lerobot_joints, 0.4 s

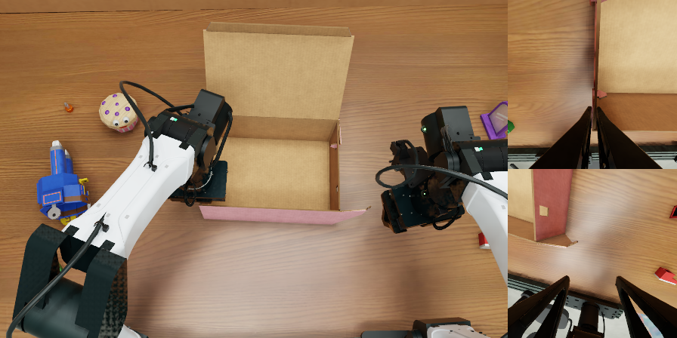R joints 3 79 60 -71 -7 -11, 218 -223 134, -1 11 -99, 21 -97 -11, 61. L joints -23 99 71 -62 0 -19, 279 127 97, 0 0 -100, -8 -100 0, 5. Camera 23 42 902, 35 -1 -94, -3 -100 0
{"right_j1.pos": 2.9, "right_j2.pos": 79.4, "right_j3.pos": 59.7, "right_j4.pos": -71.3, "right_j5.pos": -6.8, "right_j6.pos": -10.6, "right_grip.pos": 70, "left_j1.pos": -23.2, "left_j2.pos": 99.2, "left_j3.pos": 70.6, "left_j4.pos": -61.9, "left_j5.pos": 0.0, "left_j6.pos": -19.3, "left_grip.pos": 6}

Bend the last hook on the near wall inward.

{"right_j1.pos": -4.9, "right_j2.pos": 76.6, "right_j3.pos": 55.1, "right_j4.pos": -69.7, "right_j5.pos": -10.3, "right_j6.pos": -1.2, "right_grip.pos": 70, "left_j1.pos": -23.2, "left_j2.pos": 99.2, "left_j3.pos": 70.6, "left_j4.pos": -61.9, "left_j5.pos": 0.0, "left_j6.pos": -19.3, "left_grip.pos": 0}
